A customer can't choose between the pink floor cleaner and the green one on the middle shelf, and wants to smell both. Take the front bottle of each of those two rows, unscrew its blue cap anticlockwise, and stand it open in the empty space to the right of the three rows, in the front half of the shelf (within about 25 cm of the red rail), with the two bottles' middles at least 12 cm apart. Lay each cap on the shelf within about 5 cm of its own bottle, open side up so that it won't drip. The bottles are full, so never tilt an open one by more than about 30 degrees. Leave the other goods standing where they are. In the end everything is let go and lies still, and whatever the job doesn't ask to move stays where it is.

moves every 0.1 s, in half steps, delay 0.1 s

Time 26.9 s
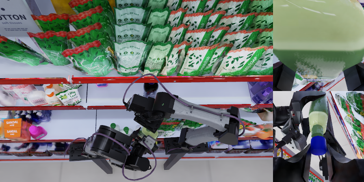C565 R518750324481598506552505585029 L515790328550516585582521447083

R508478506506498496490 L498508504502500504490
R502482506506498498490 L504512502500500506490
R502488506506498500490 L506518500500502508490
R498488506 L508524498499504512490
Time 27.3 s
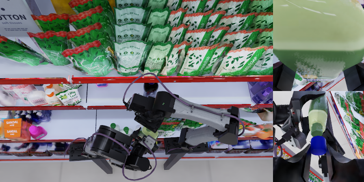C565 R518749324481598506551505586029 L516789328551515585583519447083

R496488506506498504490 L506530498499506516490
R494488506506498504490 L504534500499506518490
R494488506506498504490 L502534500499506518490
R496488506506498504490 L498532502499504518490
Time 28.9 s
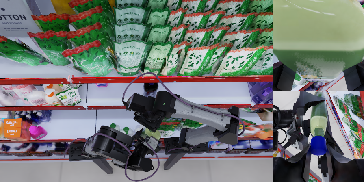C565 R517747324479597508550504586029 L518791327552518584581522446083

L494520504500502510490
L496518502500502508490
L494518502500502508490
L494518502500502508490
L494516502500502508490
L494516502500502508490
L494518502500502508490
L494518502500502508490
L494518502500502508490
L494518502500502508490
L494518502500502508490
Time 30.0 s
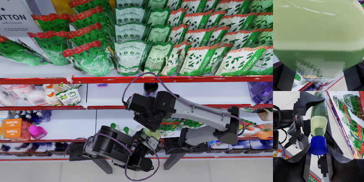C565 R516747325479597509550503586029 L518791327552518584581523445083

L496514502500500506490
L496508502
L498504502
L498504502
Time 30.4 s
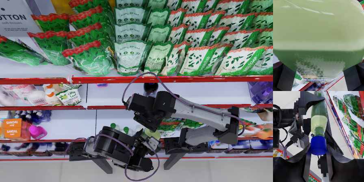C565 R516747325479597509550503586029 L518793327552519583580525445083

hold
hold
hold
hold
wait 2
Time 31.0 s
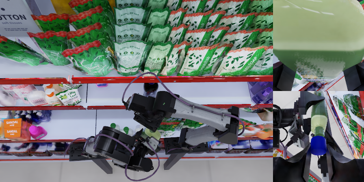C565 R517747325479597508550503586029 L518793327551520583580525445083

hold
hold
hold
hold
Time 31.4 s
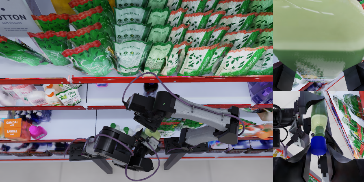C565 R517747325479597508550503586029 L518793327551520584580525445083

R483488521508500508490 L498500500500502504490
R466474542515498515490 L498502500502504506490
R449462562521498521490 L498504500502504510490
R455470556519498519490 L498502500502504508490
R439452559521498529490 L521464517494498492490
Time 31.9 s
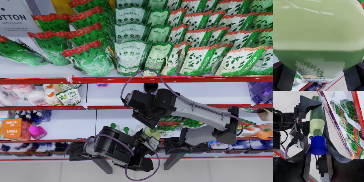C565 R513743329474596514549501587029 L517794327552521583579527444083

R423430560524498539490 L544426532487494475490
R411410560525496553490 L564392545482492461490
R409406554525494559490 L576372546480494449490
R424410542523492559490 L582374544484500449490
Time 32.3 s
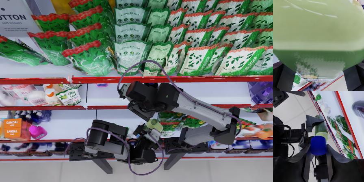C565 R504733336459588522548501588029 L523783335547520586586510450083

R434404533525490563490 L584382546486506451490
R449410527525490561490 L582390536490510453490
R457420524523490559490 L581388524494514452490
R463438524522490551490 L580384512498518450490
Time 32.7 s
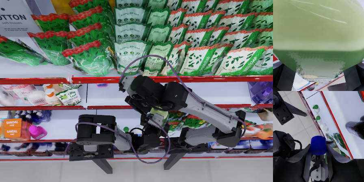C565 R500724340442577529546501589029 L530773344546517587589494455083

R467454522520490545490 L587382512501520448490
R467454522520490545490 L597374519505520444490
R469456516516490539490 L586386510505518448490
R471448517518490541490 L588388508507520448490
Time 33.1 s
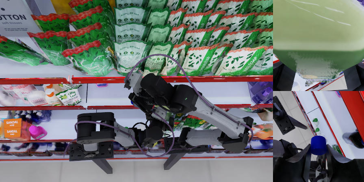C565 R499720343432565533545502589029 L538765349549512587587483454083

R471452513516490535490 L576408502508522458490
R477452513518490539490 L586404512514522459490
R479448513520490541490 L593390519520522457490
R483442515524490545490 L603374523524524453490
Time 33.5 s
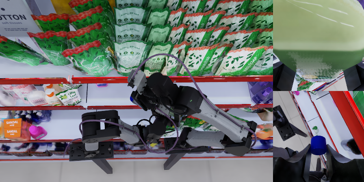C565 R498717344425556535543501590029 L545761352550507586585478452083

R481444511520490539490 L584380508522524455490
R478450509518490533490 L566384497520524457490
R480450507520490535490 L570394503526524463490
R488448509524490541490 L587396520536524468490
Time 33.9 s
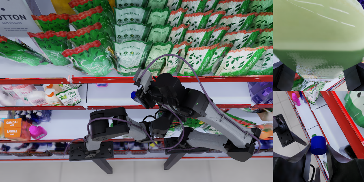C565 R499714346419545537542501591029 L553756357553499585582476449083

R496442510528492545490 L601396531542524470490
R498428508532490548490 L599406531543526478490
R494424504534488548490 L597412527543530482490
R496428504534488548490 L597418525543532488490
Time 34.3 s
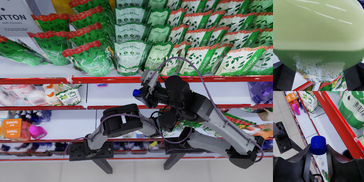C565 R501710347414530541543499591029 L564758366555493583582485444083

R492438500528488539490 L580416510537530484490
R494436496530488540490 L582422508531532486490
R498430494532488542490 L588428508527534489490
R504432494534490544490 L599438515524536493490
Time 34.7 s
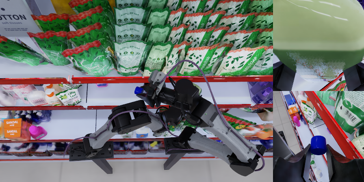C565 R503706348411515542542497591029 L573761373560491579579495439083

R500438490528490537490 L582440506522532491490
R497432480530484540490 L584450504514534497490
R497426472534482542490 L592456505508538502490
R502422466536478546490 L607458513504540504490
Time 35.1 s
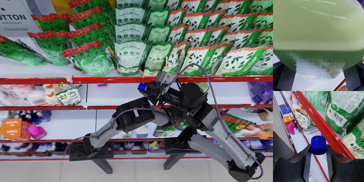C565 R506705351412505548547494588029 L581763377565494576576501435083

R498426462532476540490 L588452504506536498490
R496428452534472540490 L586440508504534490490
R499432446536472540490 L589430512503532484490
R506444450538476538490 L605410519503534476490
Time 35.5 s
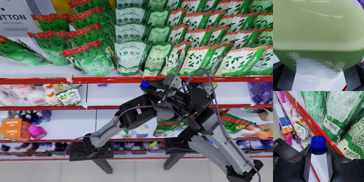C565 R507699348411485543545491589029 L592768382572506569569506428083

R520440455544484540490 L587404516501530470490
R528432455552488545490 L564406509500524466490
R535430450556490545490 L540440494499520474490
R535430444558490545490 L531470486499520482490
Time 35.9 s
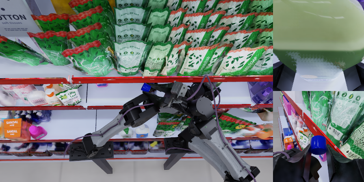C565 R510697346413469538544485589029 L598770388574509567567502426083

R531436447550490537490 L531468480501520484490
R531440445548490532490 L527482475501518488490
R531446445545492530490 L521512473498518496490
R533454442545492530490 L515540471494518504490
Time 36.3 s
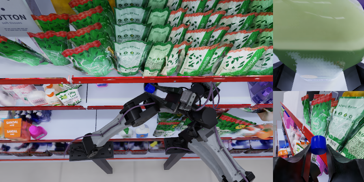C565 R513691342419450529545476586030 L598772388574512567567501426083

R527462445539494526490 L513548471494518506490
R524480459533496520490 L513550471492518506490
R521498471527500515490 L513554471492518508490
R517500477519498511490 L513552471492518508514
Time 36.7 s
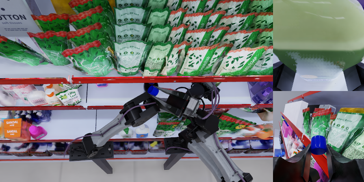C565 R516689339423440522547470583030 L598772388574512567567501426083

R515492475514498509490 L513552471492518508505
R511484473514496507490 L513550471494518506500
R509486472514496507490 L513546473494516506500
R509488478512496507490 L504530462496516500500
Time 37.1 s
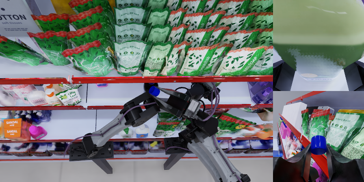C565 R517690338424439522548470582030 L598773388574512566567501426086

R509488478512498507490 L492516454498514496500
R509488478512498507490 L467512440496508496500
R509490478512498505490 L449490433496504494500
R511490481512500505490 L463460448498504490500
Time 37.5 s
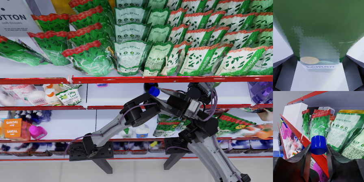C565 R516689338424439521547470583030 L590782384572518567568502426086

R511490483512500505490 L471444442500506490500
R509490480512498505490 L473450431498508492500
R509490480512498505490 L460474412494510500500
R509490480512498505490 L474484419494512500500
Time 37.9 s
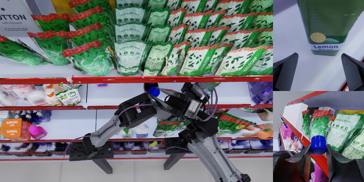C565 R516689338424439521547470583030 L582779378569519569570501429086

R509490480512498505490 L470484420492514502500
R509490480512498505490 L462484422492518504500
R509490480512498505490 L450486413490520505500
R509492482512498505490 L468484424490520504500
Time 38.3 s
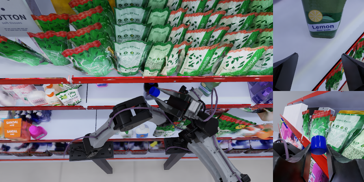C565 R517689337424438520547469582030 L574780370569524568569502428086

R505496486508498504490 L468482420488524503500
R500502494 L460486416486528505500
R498506498 L445490405484532507500
R500506500 L466490416486530503500
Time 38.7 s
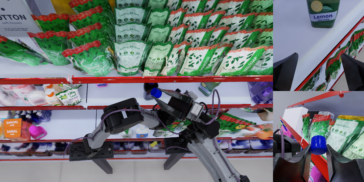C565 R518687336425436518548467581030 L567777364571527565568501426086

R498508502 L464488420486530501500
R498508502 L452492422484528501500
R498508502 L432492417482528503500
R498508502 L457490430486526501500
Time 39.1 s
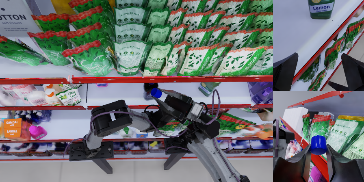C565 R518687336425436518548467581030 L557773357574531560564498423086

R498508502 L457486434484522497500
R498508502 L447492435482522499500
R498508502 L429494430480520499500
R498508502 L429478434480518495500
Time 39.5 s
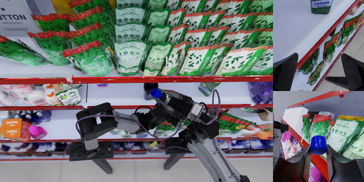C565 R518687335425436517547467582030 L548768352576531558562493422086

R500506504 L433474435480516491500
R500504504 L437480437480516493500
R500504504 L437482439480514491500
R500504504 L437482439480512491500
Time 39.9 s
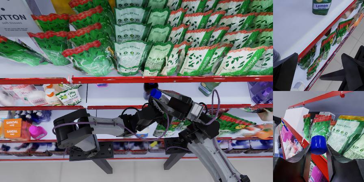C565 R518687335425436517547467582030 L538758347578525557562483423086

R500504504 L439486441482510491500
R500504506 L441482443483510489500
R500504506 L443482445483510489500
R500504504 L445484445483510489500
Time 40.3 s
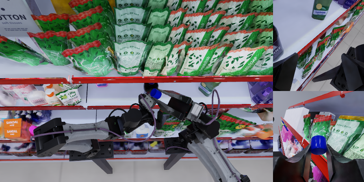C565 R518687335425436517547467582030 L528748344580518558560472425086

R500504506 L453478446485510489500
R500504506 L461478448485512489500
R502504506 L464474450484512491500
R502504506 L474486457488514495500
